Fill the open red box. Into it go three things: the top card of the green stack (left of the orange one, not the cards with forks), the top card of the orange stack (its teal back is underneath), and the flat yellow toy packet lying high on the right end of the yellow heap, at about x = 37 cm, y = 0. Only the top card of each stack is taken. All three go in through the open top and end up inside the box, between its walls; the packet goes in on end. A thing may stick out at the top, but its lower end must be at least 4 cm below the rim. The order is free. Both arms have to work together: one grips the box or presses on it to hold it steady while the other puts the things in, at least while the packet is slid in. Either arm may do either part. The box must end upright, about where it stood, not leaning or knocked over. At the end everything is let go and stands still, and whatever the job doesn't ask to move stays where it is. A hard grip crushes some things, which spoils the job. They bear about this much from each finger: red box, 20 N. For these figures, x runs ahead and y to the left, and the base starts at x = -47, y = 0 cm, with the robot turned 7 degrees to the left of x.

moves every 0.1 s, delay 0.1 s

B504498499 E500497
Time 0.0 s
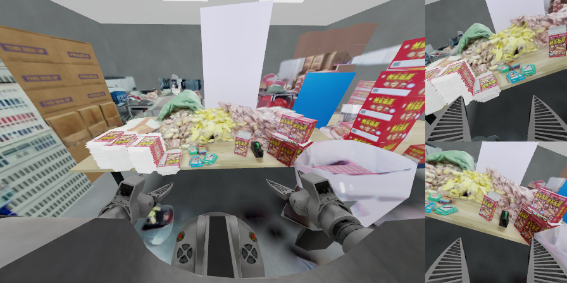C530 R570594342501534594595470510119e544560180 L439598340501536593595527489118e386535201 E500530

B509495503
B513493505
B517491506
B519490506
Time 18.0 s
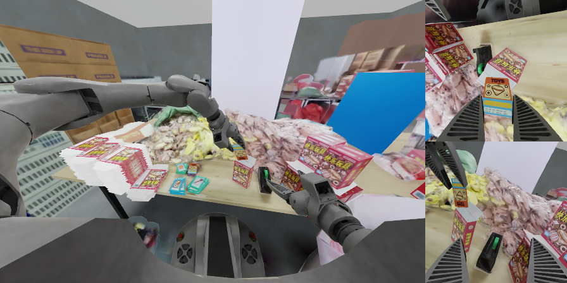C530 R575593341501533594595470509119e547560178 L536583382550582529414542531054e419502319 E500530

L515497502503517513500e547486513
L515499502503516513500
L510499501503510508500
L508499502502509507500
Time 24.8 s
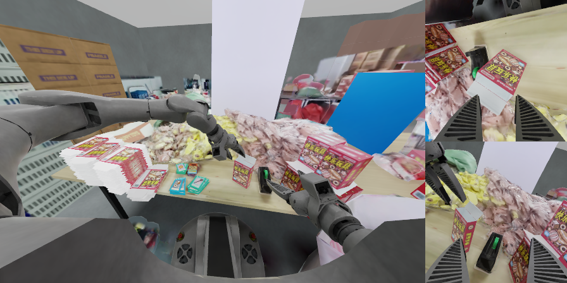C530 R575593341501533594595470509119e547560178 L535596382555577533417546530065e414510318 E500530

L484509505498484486500e470532479
L483512503497484486500
L483511504497484486500
L483510506498483486500
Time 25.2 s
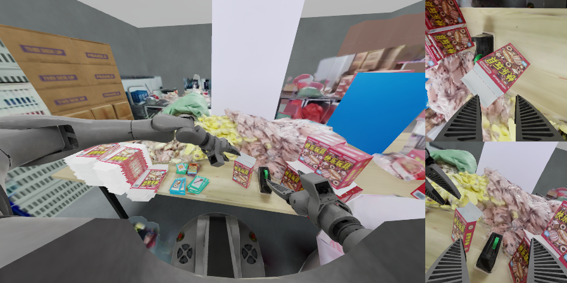C530 R575593341501533594595470509119e547560178 L530598383561566544423563511065e403521310 E500530

L482510506498483486500
L482510505498484486500
L481511505498484487500
L481512505498484487500
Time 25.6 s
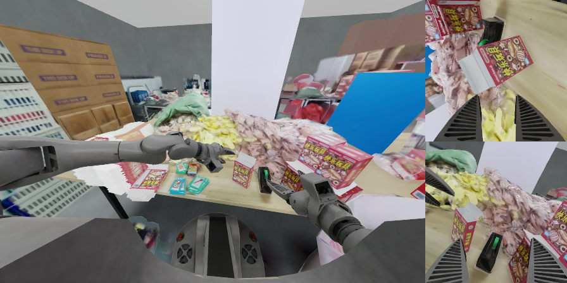C530 R575593341501533594595470509119e547560178 L523600386562555556437577494065e397529303 E500530

L481512505498484486500
L479513505498484486500
L479514504497484487500
L479514504497484487500
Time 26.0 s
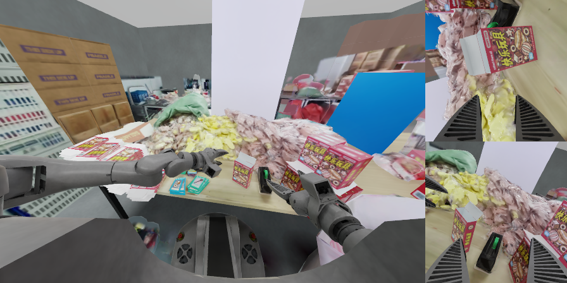C530 R575593341501533594595470509119e547560178 L516603388558545568456587481065e395537298 E500530

L479512504498484487500e501529487
L479513503497484487500e503530487
L480519500496484486500
L480517501497484486500
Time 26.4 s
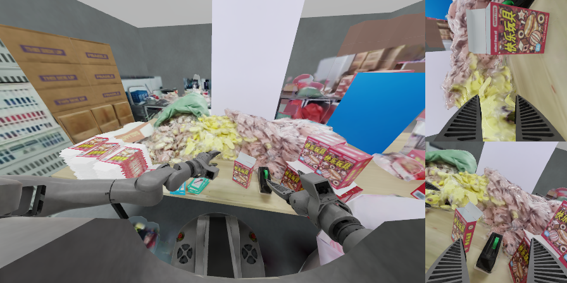C530 R575593341501533594595470509119e547560178 L507606391549536579478593471065e395547293 E500530

L479516502497484487500
L478516503496485487500
L478516503496485487500
L477517502497485487500
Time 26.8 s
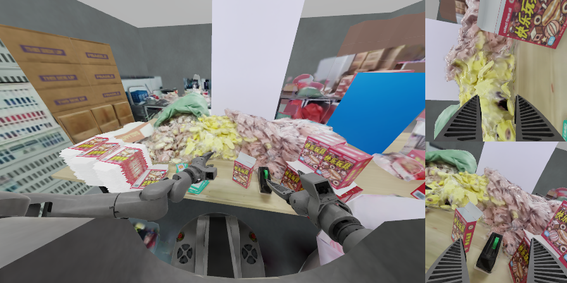C530 R575593341501533594595470509119e547560178 L499610394538530588504594466065e397557289 E500530

L477518501497484486500
L477520500496485486500
L478520499496485487500
L478519499496485487500
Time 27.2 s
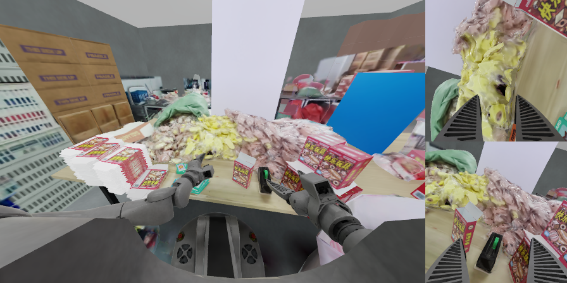C530 R575593341501533594595470509119e547560178 L489613396524527593530590467065e400567283 E500530

L478519499496485486500
L478519499496486486500
L479519499496486485500
L480517499497486485500
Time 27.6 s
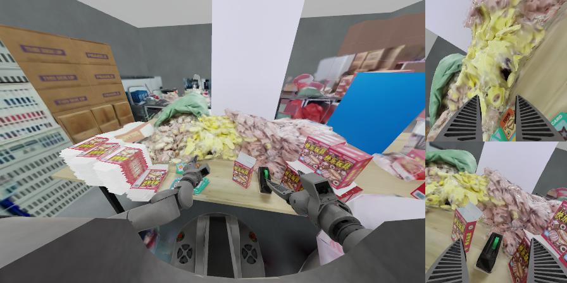C530 R575593341501533594595470509119e547560178 L479618398509527596553580473065e405576276 E500530

L480517498497486485500
L480517498496486485500
L481516499497486485500
L482515499497486485500
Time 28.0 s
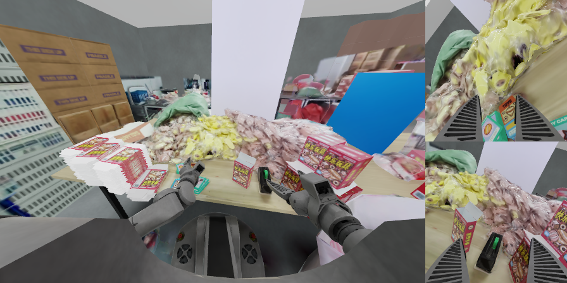C530 R575593341501533594595470509119e547560178 L470622399496530595573566483065e411584268 E500530

L482515498497486485500
L482514498498486485500
L483514498498486484500
L485513498498486484500
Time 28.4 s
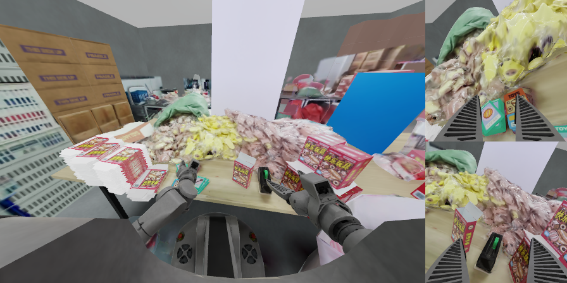C530 R575593341501533594595470509119e547560178 L462626400483534593587549498065e419590263 E500530

L486512498499486485500
L488512498499486485500e535515487
L490511498498487485500e536513488
L497509497498492490500
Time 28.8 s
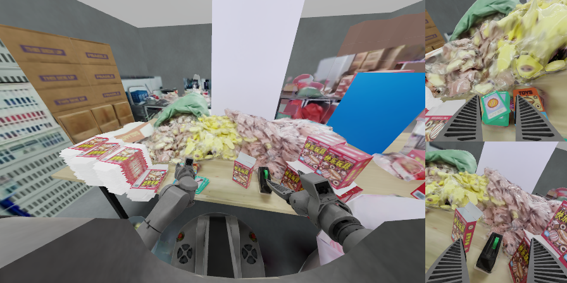C530 R575593341501533594595470509119e547560178 L455629400473539588594530515065e429595259 E500530

L498508498499492491500
L494508498499490491500
L495507499499491491500
L497505500499491491500e533505498
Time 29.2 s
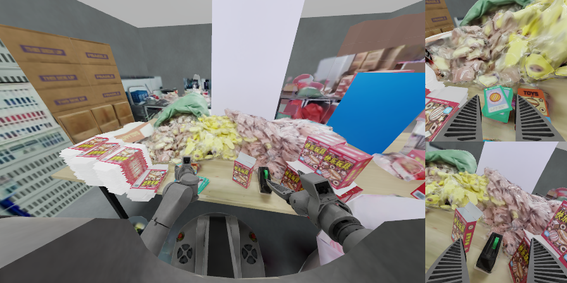C530 R575593341501533594595470509119e547560178 L453631400468544584595517527065e439598257 E500530

L497504501499490490500e538504500
L502506500498491489500
L500505500498491490500
L500505501498490491500
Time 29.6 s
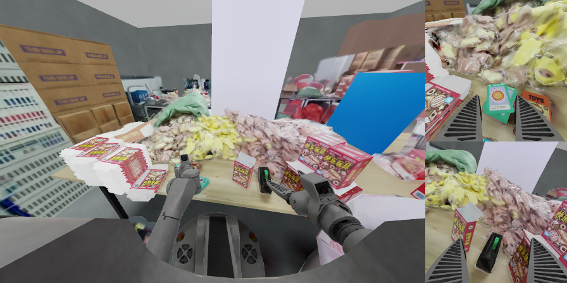C530 R575593341501533594595470509119e547560178 L451632400464550579592505539065e450599258 E500530

L502504501498494494500
L503501501499498497500
hold
L501502498
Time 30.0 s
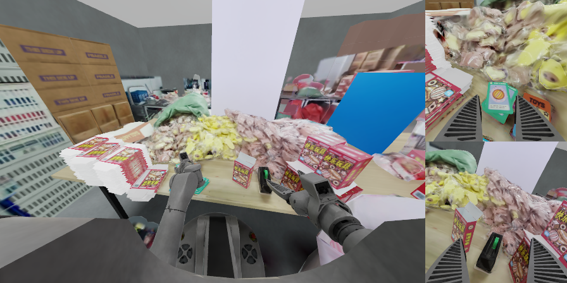C530 R575593341501533594595470509119e547560178 L451633401462553575589499546065e455598260 E500530

L501502498
L501502499
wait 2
L496506508
L492511518
L490511522
L490509521
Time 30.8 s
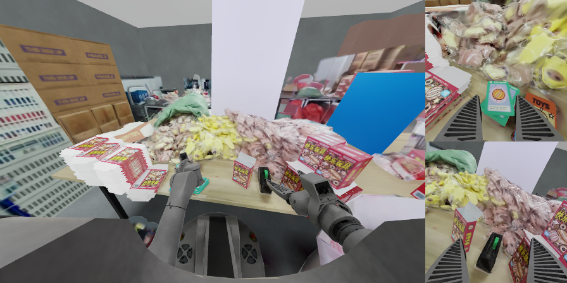C530 R575593341501533594595470509119e547560178 L449637404462555575589500546065e454598263 E500530

L494505513
L497501506
L499501502
L499502501
